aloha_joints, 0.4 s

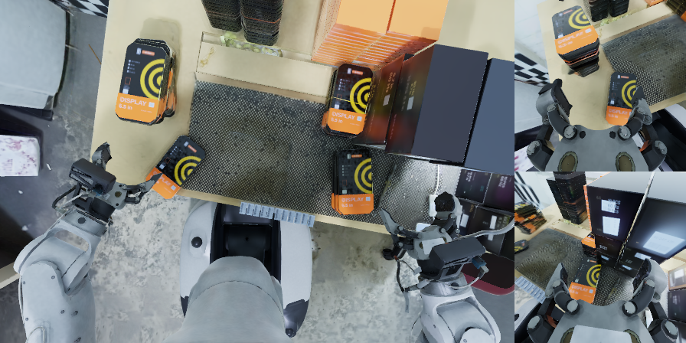R joints -143 -84 128 -131 -65 -38 0, 253 -343 202, 92 26 -28, 28 -96 2, 121. L joints 123 -84 -105 -126 85 -38 -20, 315 238 129, 77 -39 -50, -50 -86 -9, 113. Camera 358 -30 717, -11 0 -99, 2 -100 0
[2.149, -1.468, -1.837, -2.197, 1.482, -0.669, -0.346, 0.93, -2.502, -1.469, 2.227, -2.287, -1.137, -0.666, 0.004, 1.00]

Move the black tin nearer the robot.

[2.171, -1.426, -1.699, -2.090, 1.684, -0.612, -0.139, 0.93, -2.502, -1.469, 2.227, -2.287, -1.137, -0.666, 0.004, 1.00]
